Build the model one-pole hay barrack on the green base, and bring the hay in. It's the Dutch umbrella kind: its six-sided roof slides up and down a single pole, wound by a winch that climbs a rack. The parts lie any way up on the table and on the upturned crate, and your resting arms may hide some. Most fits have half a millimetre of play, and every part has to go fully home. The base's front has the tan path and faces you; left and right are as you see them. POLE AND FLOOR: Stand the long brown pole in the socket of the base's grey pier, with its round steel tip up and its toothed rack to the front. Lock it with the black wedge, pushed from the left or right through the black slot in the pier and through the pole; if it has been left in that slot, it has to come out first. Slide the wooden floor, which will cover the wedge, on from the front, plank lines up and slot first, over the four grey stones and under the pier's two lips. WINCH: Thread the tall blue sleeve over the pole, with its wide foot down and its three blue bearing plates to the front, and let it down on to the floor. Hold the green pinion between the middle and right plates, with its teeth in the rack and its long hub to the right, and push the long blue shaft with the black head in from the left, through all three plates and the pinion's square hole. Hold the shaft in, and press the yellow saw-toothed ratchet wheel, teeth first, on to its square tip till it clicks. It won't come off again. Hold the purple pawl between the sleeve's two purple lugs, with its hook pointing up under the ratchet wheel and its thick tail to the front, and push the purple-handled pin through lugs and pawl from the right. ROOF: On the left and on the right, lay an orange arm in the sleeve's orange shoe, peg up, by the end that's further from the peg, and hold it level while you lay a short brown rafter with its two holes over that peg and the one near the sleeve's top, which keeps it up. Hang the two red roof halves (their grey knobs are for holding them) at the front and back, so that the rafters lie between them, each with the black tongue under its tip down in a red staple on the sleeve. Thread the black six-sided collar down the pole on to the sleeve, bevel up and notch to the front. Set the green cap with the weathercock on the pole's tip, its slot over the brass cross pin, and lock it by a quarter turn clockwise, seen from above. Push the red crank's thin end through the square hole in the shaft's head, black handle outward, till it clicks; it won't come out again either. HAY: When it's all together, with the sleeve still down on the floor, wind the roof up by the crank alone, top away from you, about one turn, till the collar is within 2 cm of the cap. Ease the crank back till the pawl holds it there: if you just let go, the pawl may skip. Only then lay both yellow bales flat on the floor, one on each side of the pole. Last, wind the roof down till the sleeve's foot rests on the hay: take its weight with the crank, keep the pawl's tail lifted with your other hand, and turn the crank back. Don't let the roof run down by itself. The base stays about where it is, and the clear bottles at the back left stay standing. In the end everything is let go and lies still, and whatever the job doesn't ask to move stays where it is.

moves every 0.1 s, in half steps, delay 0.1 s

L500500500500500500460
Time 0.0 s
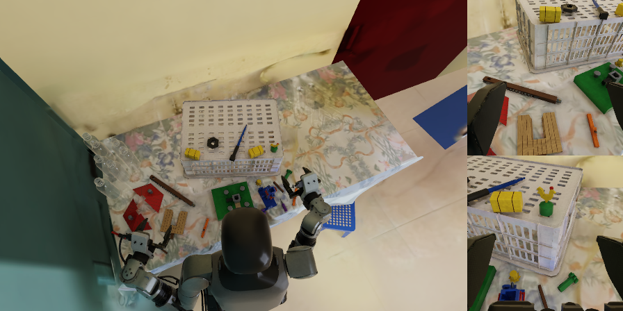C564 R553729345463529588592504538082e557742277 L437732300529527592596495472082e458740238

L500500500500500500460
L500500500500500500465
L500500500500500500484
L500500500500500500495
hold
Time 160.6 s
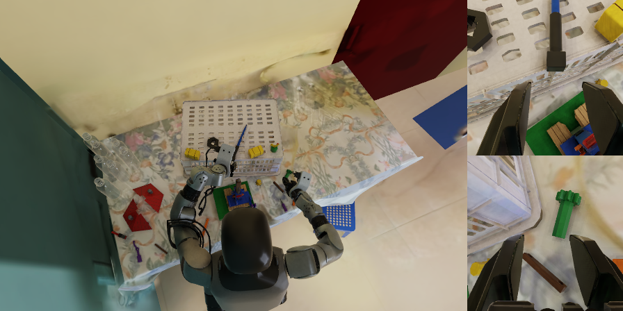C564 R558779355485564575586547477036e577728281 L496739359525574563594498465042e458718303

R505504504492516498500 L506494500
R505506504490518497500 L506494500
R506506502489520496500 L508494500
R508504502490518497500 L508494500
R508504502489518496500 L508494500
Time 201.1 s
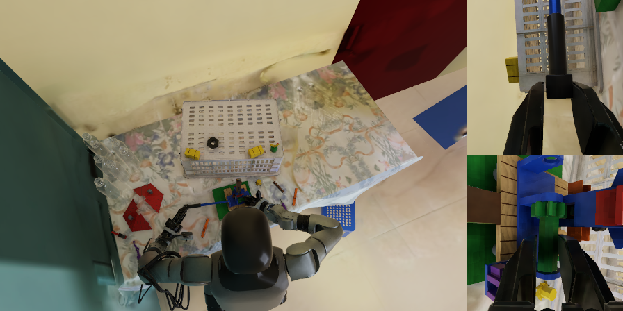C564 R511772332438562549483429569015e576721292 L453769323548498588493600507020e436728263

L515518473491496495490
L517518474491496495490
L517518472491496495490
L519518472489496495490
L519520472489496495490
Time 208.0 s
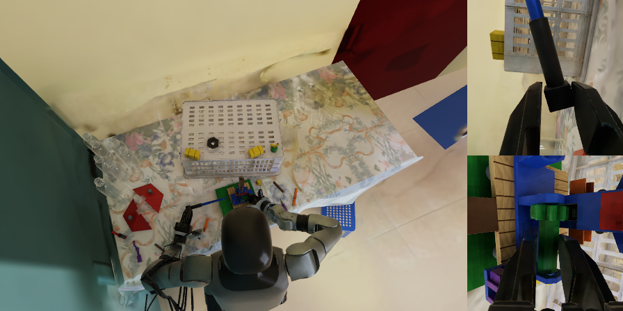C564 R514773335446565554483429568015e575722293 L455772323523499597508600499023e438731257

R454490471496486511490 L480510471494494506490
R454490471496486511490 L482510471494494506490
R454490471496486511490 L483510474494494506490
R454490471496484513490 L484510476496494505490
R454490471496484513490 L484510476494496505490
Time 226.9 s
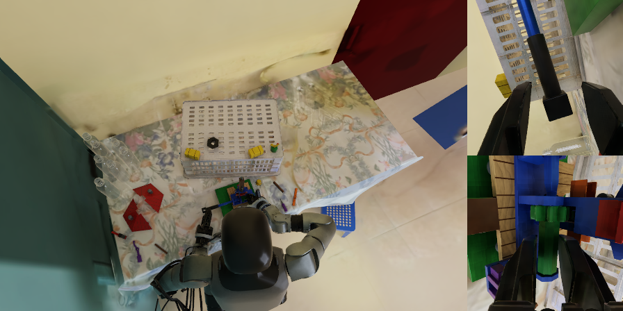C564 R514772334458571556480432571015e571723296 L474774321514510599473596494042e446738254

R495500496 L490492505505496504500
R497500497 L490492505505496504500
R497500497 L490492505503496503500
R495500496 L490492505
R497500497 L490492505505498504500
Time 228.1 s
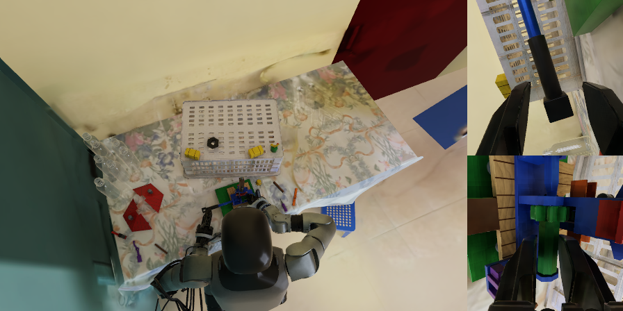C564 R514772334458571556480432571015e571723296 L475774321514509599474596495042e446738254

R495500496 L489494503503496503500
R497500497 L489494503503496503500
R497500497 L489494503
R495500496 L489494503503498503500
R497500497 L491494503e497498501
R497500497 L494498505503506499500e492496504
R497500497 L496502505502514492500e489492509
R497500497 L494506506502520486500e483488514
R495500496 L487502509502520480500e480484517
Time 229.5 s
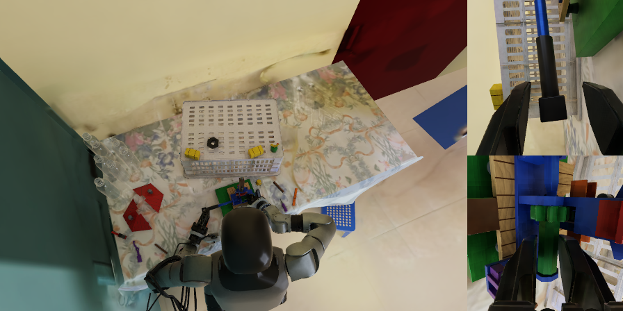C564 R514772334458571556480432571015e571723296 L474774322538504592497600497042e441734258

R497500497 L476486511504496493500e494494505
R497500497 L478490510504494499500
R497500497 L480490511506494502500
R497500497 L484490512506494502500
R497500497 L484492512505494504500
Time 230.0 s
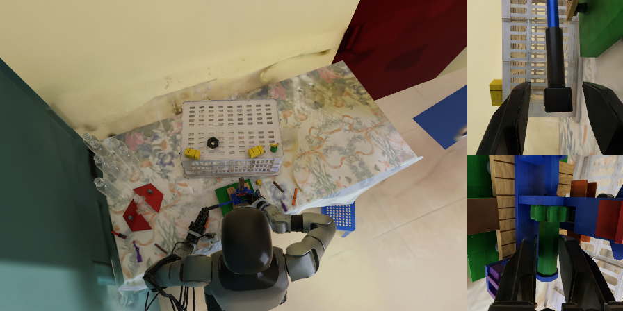C564 R514772334458571556480432571015e571723296 L473773322540502592501600497042e440733259

R497500497 L482492511505494504500
R497500497 L482492511505494504500
R497500497 L482492511506494502500
R497500497 L482492509505494504500
R497500497 L482492509505494504500
R497500497 L482492509505494504500
R497500497 L484492510504494501500
R497500497 L484492510506494502500
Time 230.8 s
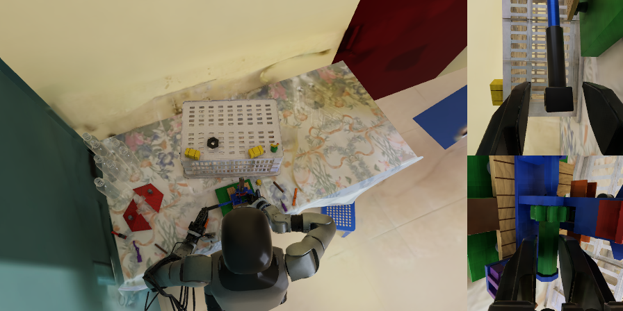C564 R514772334458571556480432571015e571723296 L473773322539502592501600497042e440733259

R497500497 L484492510504494501500
R497500497 L482492509505494504500
R497500497 L482492509505494504500
R497500497 L484492510505494504500
R497500497 L481492513505494504500
R497500497 L479490514505492504500
R497500497 L476488516507492504500
R497500497 L474488517506492506500
R497500497 L474488517506492506500
R497500497 L474486517506492506500
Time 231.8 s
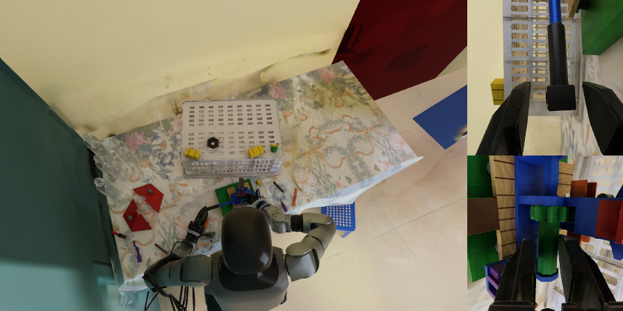C564 R514772334458571556480432571015e571723296 L472773323539502592500600498042e440733259

R497500497 L476488516507494504500
R497500497 L479488514508494502500
R497500497 L481490513506494502500
R497500497 L482492511506492502500
R497500497 L482490511506492502500
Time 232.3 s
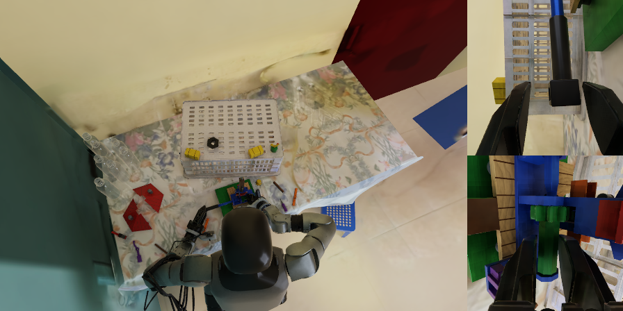C564 R514772334458571556480432571015e571723296 L472772323539501592499600499042e439733259

R497500497 L482490511505492504500
R497500497 L482490511505494504500
R497500497 L482492511505494504500
R496500499 L482492511506494502500
R497500497 L482492511505494504500
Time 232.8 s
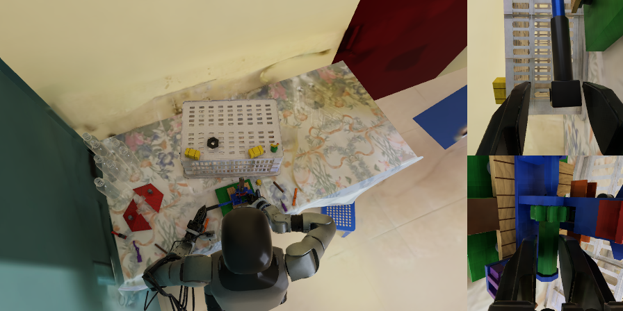C564 R514772334458571556480432571015e571723296 L471772323539501592499600499042e439733259

R497500497 L482492511506494502500
R497500497 L482490511506494502500
R497500497 L482490511505494504500
R497500497 L482490511505492504460
R497500497 L482490511505492504460
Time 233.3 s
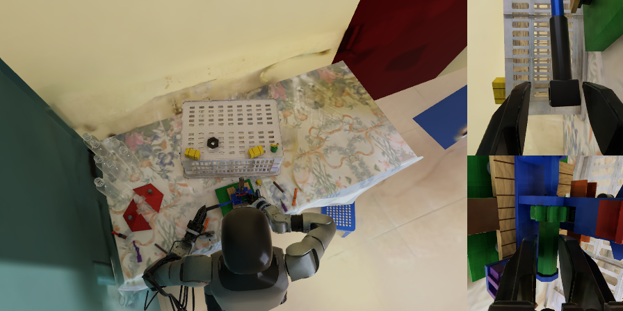C564 R514772334458571556480432571015e571723296 L471772324539501592499600499027e439733260

R497500497 L482492509506494502474
R497500497 L482492509506494502481
R497500497 L482492509506494502481
R497500497 L482492509503494503481
R497500497 L482492509503494503490
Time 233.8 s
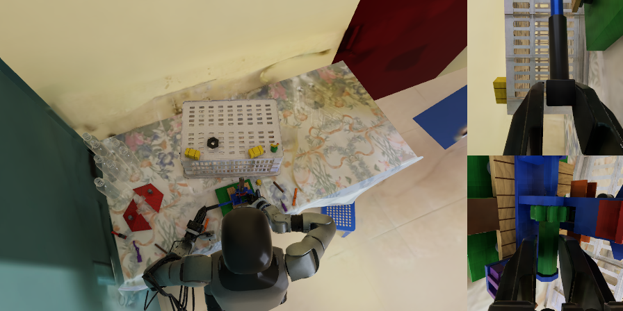C564 R514772334458571556480432571015e571723296 L471772324539501592499600499020e439733260

L484492510503494503490
R497500497 L484494510506492502490
R497500497 L482494509506492502490
R497500497 L482494509505494504490
R496500499 L481492509505494504490
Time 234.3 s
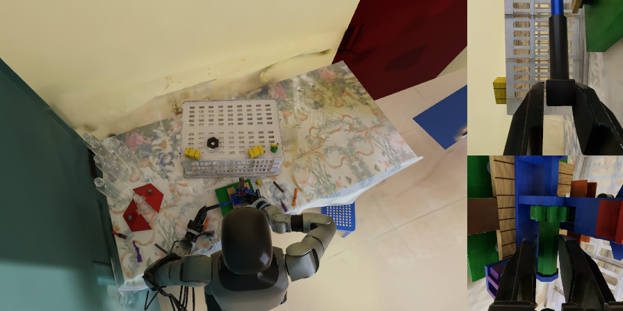C564 R514772334458571556480432571015e571723296 L472772324539501592500600499020e440733260

R497500497 L481492509505494504490
R497500497 L480492511505494504490
R497500497 L481492509505494504490
R497500497 L481492509505494504490
R497500497 L481492509505494504490
R497500497 L481492509505494504490
R497500497 L481494509503494503490
R497500497 L484494510503494503490
R497500497 L487496509501494503490
R497500497 L487496507501494503490
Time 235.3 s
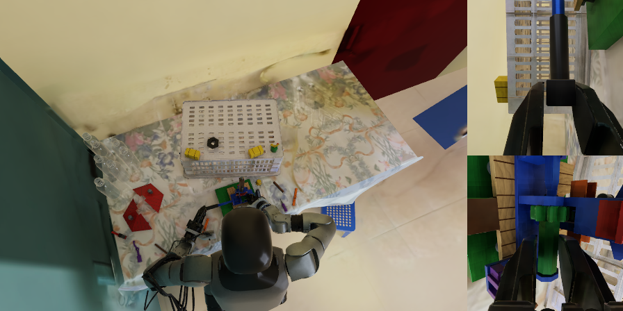C564 R514772334458571556480432571015e571723296 L471772324538500592500600500020e439733260

R497500497 L487498507
R497500497 L487498507
R497500497 L490498505
R496500499 L490498505
L490498505
R497500497 L490498505
R497500497 L490498505
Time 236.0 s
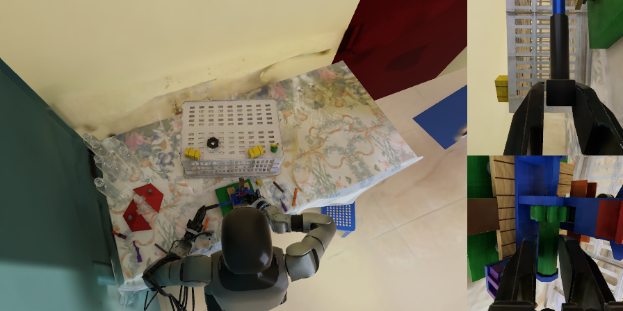C564 R514772334458571556480432571015e571723296 L471771324538500593499600500020e439732259

R497500497 L490498505
R497500497 L490498505
R497500497 L493500502
R497500497 L496500501
R497500497
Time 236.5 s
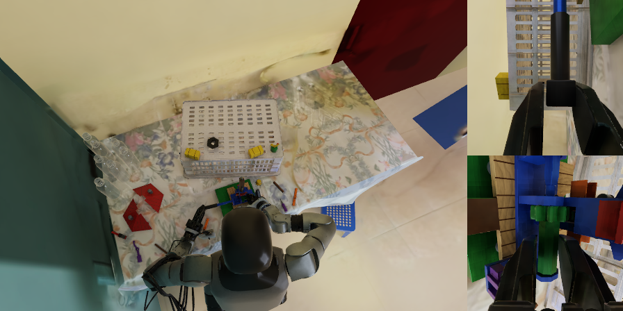C564 R514772334458571556480432571015e571723296 L470771325536500593499600501020e439733259

R497500497
R497500497 L500500500502500501490
R497500497 L504502499504498501490
R497500497 L506502500506498500490
L509502499506498500490
L511502497
R497500497 L514500496504502499490
R497500497 L516500497
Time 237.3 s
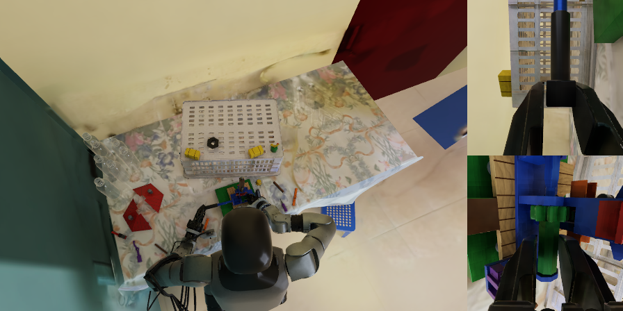C564 R514772334458571556480432571015e571723296 L470771325533496594499600504020e441734259

R496500499 L520502498
L520500498502502501490
L518500497
R497500497 L519500500
R497498497 L521502500
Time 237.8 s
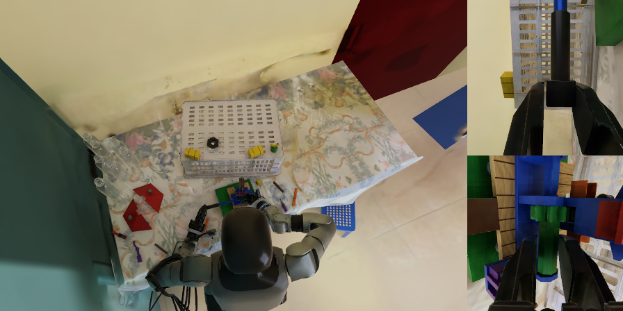C564 R514772334458571556480432571014e571723296 L472771325532495595498600506020e442735259

R497498497 L523502501
R497500497 L521500500
R497500497 L521500500
R497500497 L523500501
R497500497 L525500501
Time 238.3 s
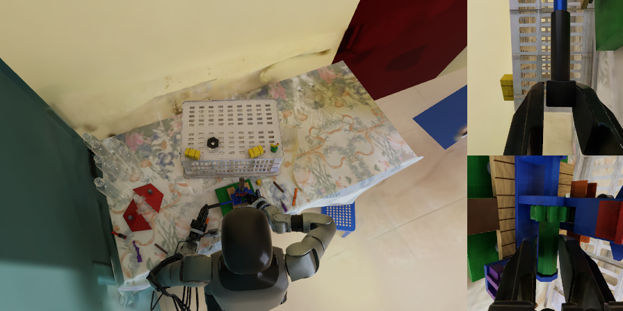C564 R514772334458571556480432571015e571723296 L474771326532495595498600506020e443736259

L523500499
R497500497 L520500498
R497500497 L518500497
R497500497 L515502498501506498490
R497498497 L515502498501506498490
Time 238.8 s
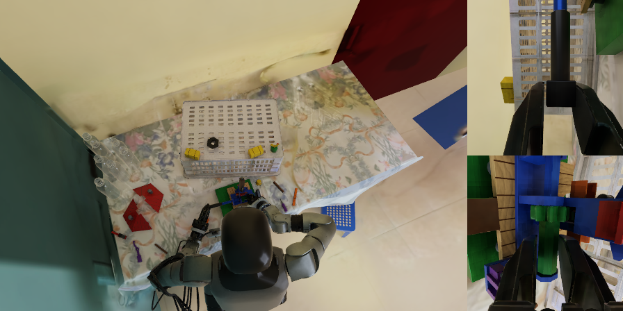C564 R514772334458571556480432571015e571723296 L475771326532495595498600506020e443737259

R497498497 L516502497501506498490
R497500497 L516500497
R497500497 L516500497
R497500497 L516502497499506497490
R497498497 L516500497499506497490
R497498497 L516502497499506497490
R497500497 L516500497
L516500497
R496498499 L513500498
R496500499 L516500497501504498490
R497500497 L516498495501500498490
L516496495
R496498499 L517494493503500499490
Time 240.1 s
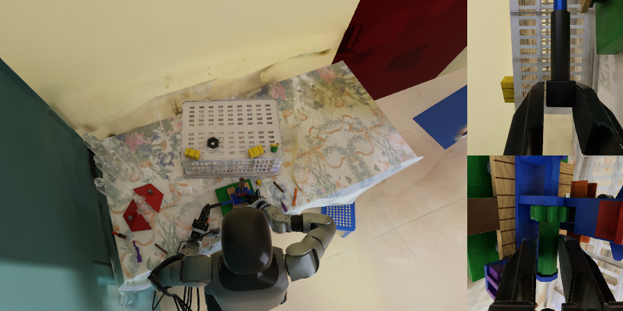C564 R514772334458571556480432571015e571723295 L475771326530495595498600506020e444737259

R496498499 L520496496
L523496499
R497500497 L527496500
R497500497 L527498500
R496498499 L531496501501506496490
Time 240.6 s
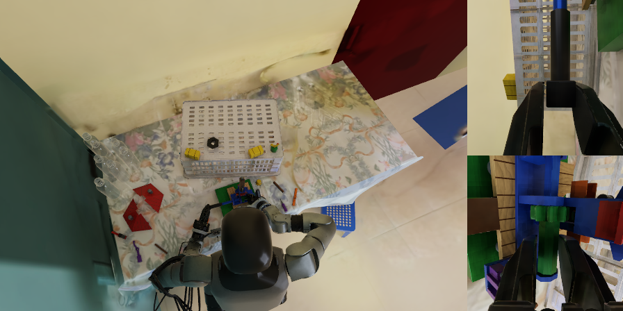C564 R514772334458571556480432571014e571723295 L475771326527494596496600507020e444737258

R496498499 L534496500499508496490
R497500497 L537496501499508496490
R497498497 L540496500499510496490
R497498497 L538496499502510494490
R494498498 L536496499500512494490
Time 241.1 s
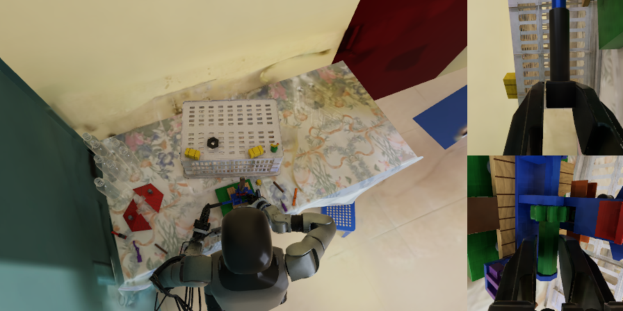C564 R514772334458571556480432571014e571723295 L475771326525494597494600507020e445738258

R494498498 L536496499500512494490
R495500496 L537496497500512494490
R494500498 L537496497500512494490
R494498498 L537494497500512494490
R494498498 L537496497500512494490
R494498498 L539496497500512492490
R494498498 L537496497500512492490
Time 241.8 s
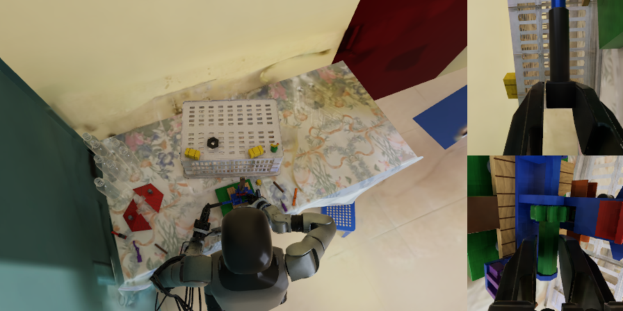C564 R514772334458571556480432571014e571723295 L475771326525494597494600507020e445738259

R494498498 L537496497500512494490
R495500496 L535496496500512494490
R495500496 L537496497500512494490
R494498498 L537496497500512492490
R494498498499498502514 L537496497500512492490
R494500498499498502507 L537496497500512494490
R498500499 L534496498500512494490
R506498508 L525496495501510496490
R506498506 L523496494501510496490
R506498506 L523496494501510496490
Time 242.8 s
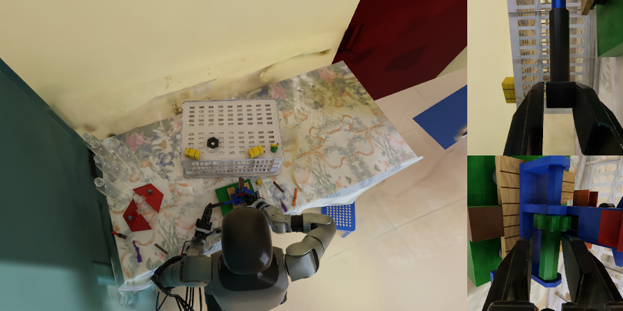C564 R513772333456571554479433571021e571723295 L477771327526495596496600506020e446739259

R506498506 L523496494501508496490
R506498506 L523496494501508496490
R506500506 L523496494501508496490
R506500506 L523496494501508496490
R505500506 L523496494501508496490
R505500506 L523496494501508496490
R505498506 L523496494502508494490
R505498506 L518498495501506496490
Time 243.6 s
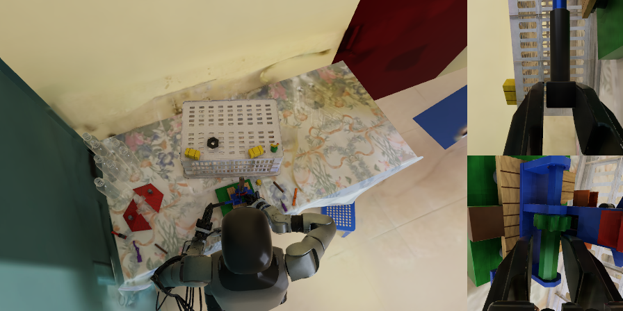C564 R513772333456571554479433571021e571723295 L479771326528494596497600507020e446739259

R505498506 L507498498
R505498506 L507498498
R505498506 L507498498
R505498506 L507498498
R505498506 L505498497
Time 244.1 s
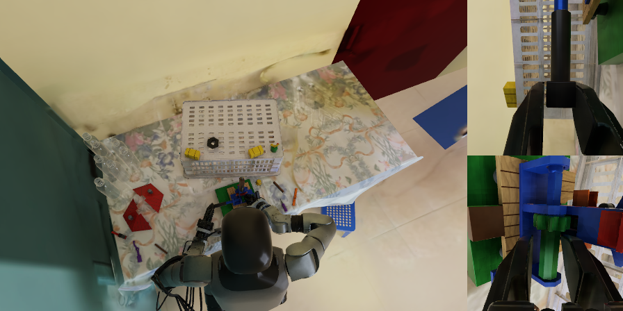C564 R513772333456571554479433571021e571723295 L479771326529494595497600507020e446739259

R503498505 L505500497
R503498505 L505500497
R503500505 L505498497
R503500505 L504498499
R503500505 L504498499
R503500505
R503500505
R503500505
R503498505
R503498505
R503500505
R503500505 L502500501500496500490
R503498505
R503500505 L500500500501492503490
R503500503 L496502499501492504490
R503500503 L496502501501490504490
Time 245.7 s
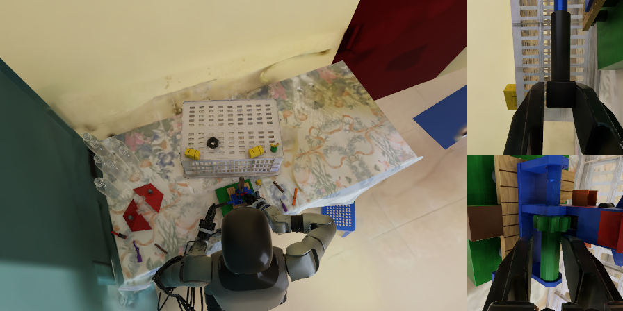C564 R513772333456571555479432571021e571723295 L481770326527494596497600507020e447740259

R503500503 L494502500501490504490
R503500503 L493502502501490504490
R503500503 L493502502501492504490
R503500503 L496502505499492504490
L494502505499494504490
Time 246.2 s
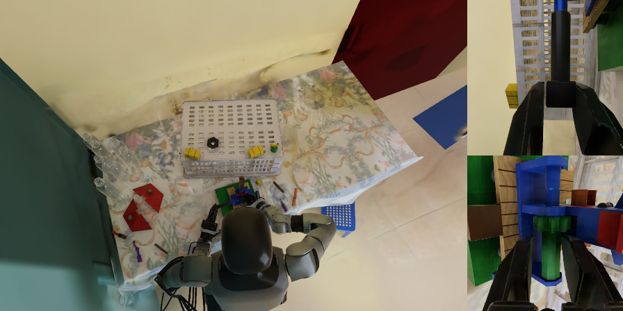C564 R513772333456571555479432571021e571723295 L482771326525494597496600508020e449741258

L491502501499494504490
L490500499501496504490
L490502499501496504490
L490506499
L489508503
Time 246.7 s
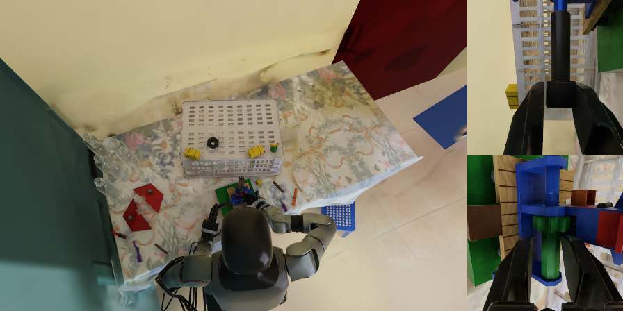C564 R513772333456571555479432571021e571723295 L483770326524494597496600508020e449741258

L488508505
L487506507499496504490
L487504509497494503490
L487502507497494503490
L486500506497494503490
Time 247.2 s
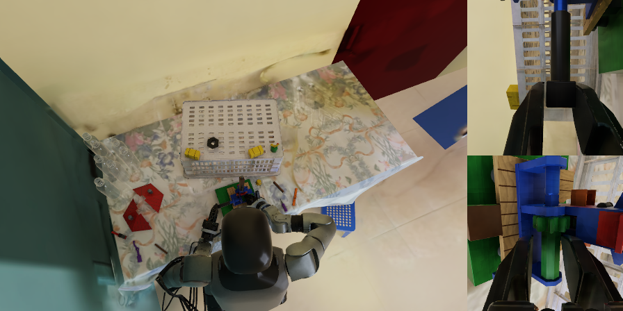C564 R513772333456571555479432571021e571723295 L483770326524493597496600508020e450741258

L487498502497494503490
L487498500
L489502501
L489504503
L487504502
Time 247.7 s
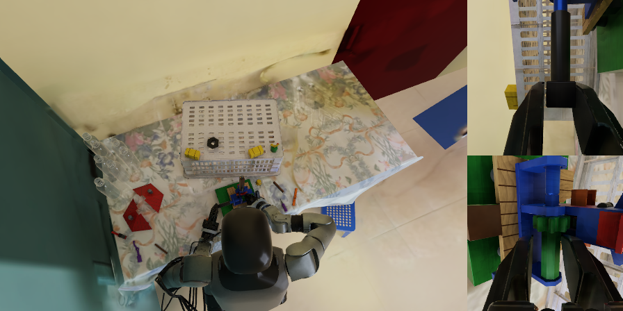C564 R513772333456571555479432571021e571723295 L483770326524495597496600507020e449741258

L487504502
L487504502
L487504502
L489504503
L489504503
L487504502
L487504502
L489504503
L487504502
L487504502
L489504503
L487504502
L491502503501498503490
L497500503500500500490
L499500502501502498490
L504500501
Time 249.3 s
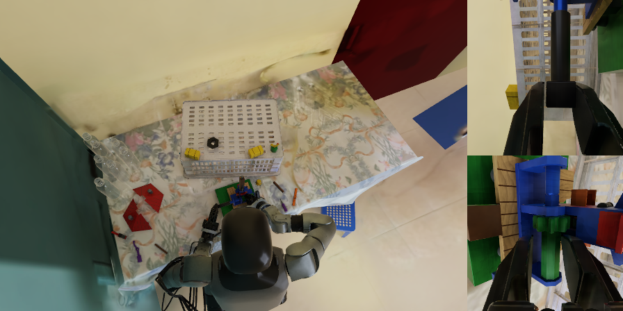C564 R513772333456571555479432571021e571723295 L483770326524494597496600508020e449741258

hold
L505498504501502498490
L508498502
L510498503501502496490
L511498504
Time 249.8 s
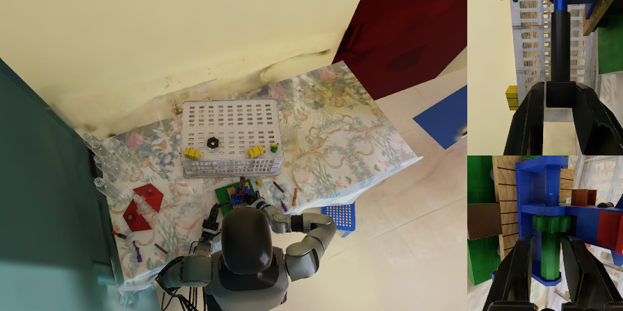C564 R513772333456571555479432571021e571723295 L483770326525494597496600508020e449741258

L513498504
L510498503
L508496502
L507496504
L509496505
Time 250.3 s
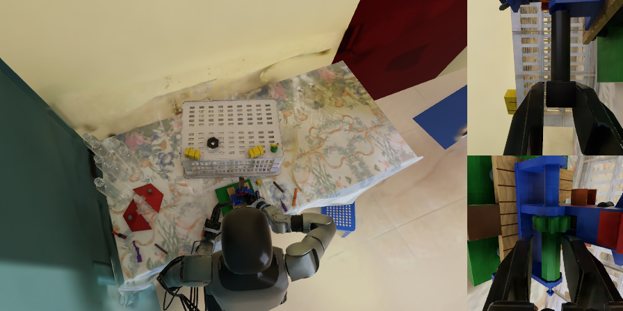C564 R513772333456571555480432571021e571723295 L485770327525494597497600507020e451742259

L511498505
L508498502
L505498504
L505496504
L505498504
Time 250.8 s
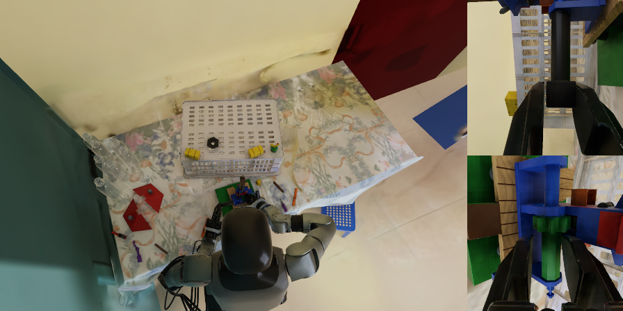C564 R513772334456571555480432571021e572723295 L486770327525493597497600508020e451742259

L505498504
L505498504
L505496504
L505496504
L505496504
L505498504
L505498504
L505498504
L505498504
L505498504
R505490491 L505498504
R512480483 L503498503
R521470473497500501500 L503498503
R543474476492508498500 L506498502
R545484484485512502500 L504498501
R537498488479512506500 L503498503
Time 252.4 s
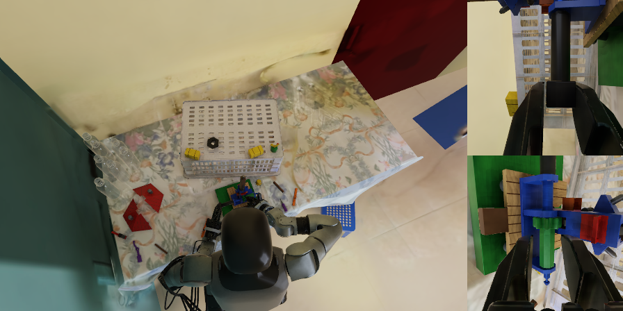C564 R515766328452571552481434573021e576720293 L486770327525493597496600508020e451742259

R533504494474512511500 L503498503
R534502498471514512500 L504498501
R538498506470518516479 L504498501
R543496509469522518479 L505498504
R548494519471526520492 L503498503
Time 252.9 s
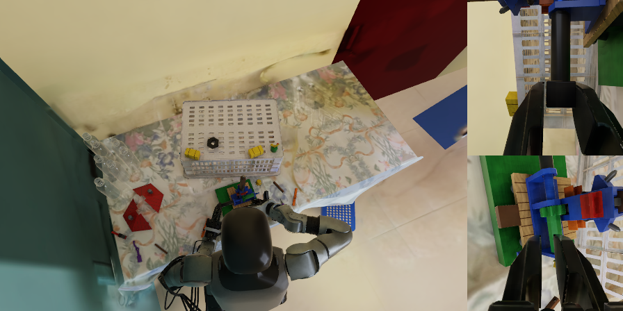C564 R519764326445573541494448585000e582716288 L486770327525493597496600508020e451742259

R551492526471528520500 L504498501
R558500537471532520500 L504498501
R564506543473534519500 L506498502
R567526546473538519500 L506498502
R567542546473538519500 L503498503
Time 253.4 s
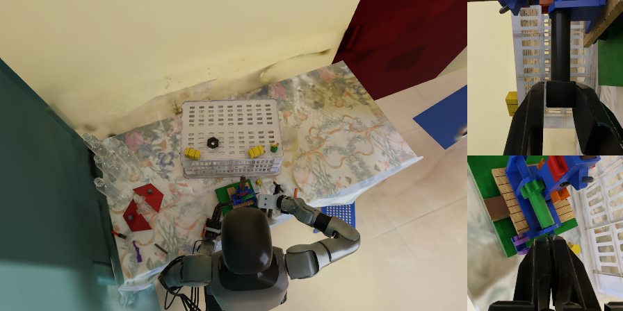C564 R527763332438569538519466592000e584715284 L486770327525493597496600508020e451742259

R557564539471536518500 L503498503
R549576530471532520500 L504498501
R533584516473526519500 L504498501
R524580505478522516500 L503498503
R518568497481516513500 L503498503
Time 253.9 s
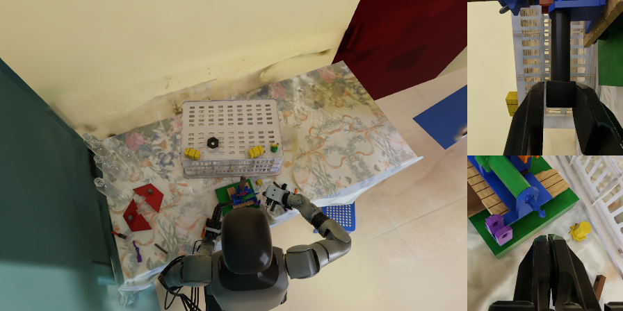C564 R530775338432562538539487591000e580723284 L486770327525493597496600508020e451742259

R516558490482512509500 L506498502
R512548489486510506500 L504498501
R510542488486508504500 L504498501
R512536489487506502500 L505498504
R514532490487506500500 L505498504
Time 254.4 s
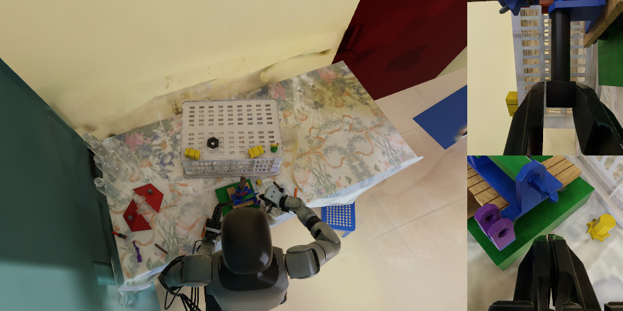C564 R527783337427558537543496590000e575729284 L486770327525493597496600508020e451742259

R511528491490506499500 L504498501
R509528490489506501500 L504498501
R508528488489506501500 L505498504
R510528488489506501500 L503498503
R512524489490504499500 L504498501
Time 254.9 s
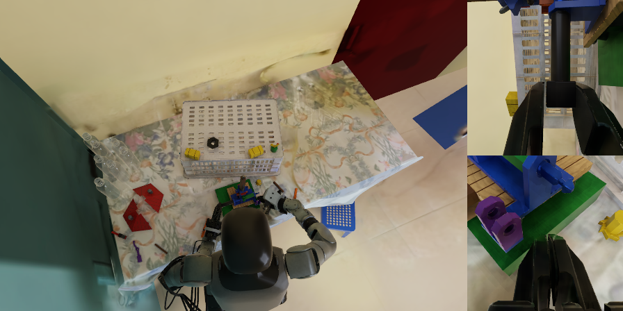C564 R526785336426555538544498590000e573731284 L486770327525493597496600508020e451742259

R510522488490504497500 L506498502
R510518488490502497500 L503498503
R510516488492502498500 L503498503
R510518488492502498500 L506498502
R510516488492502498500 L504498501
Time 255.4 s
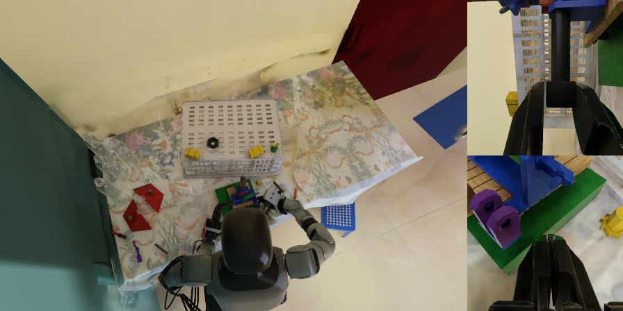C564 R526785336426555538545499589000e572731284 L486770327525493597496600508020e451742259

R510518488490502497500 L503498503
R510516488490502497500 L505498504
R510516488490502497500 L506498502
R510516488490502497500 L504498501
R510516488490502497500 L503498503
R510516488490502497500 L503498503
R509516490492502498500 L504498501
R509512492495502496500 L506498502
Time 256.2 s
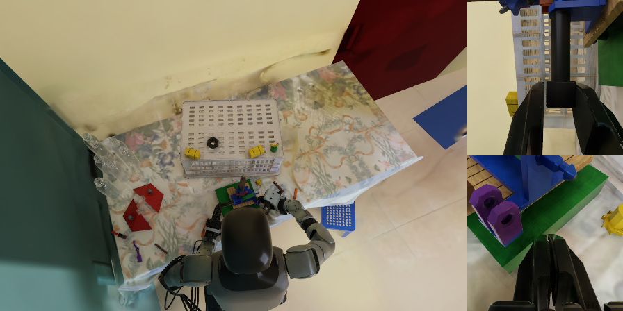C564 R526786335426556537545501589000e572732284 L486770327525493597496600508020e451742259

R508508496 L503498503
R505504497 L504498501
R504504499 L506498502
R504502499 L503498503
R506502500 L504498501
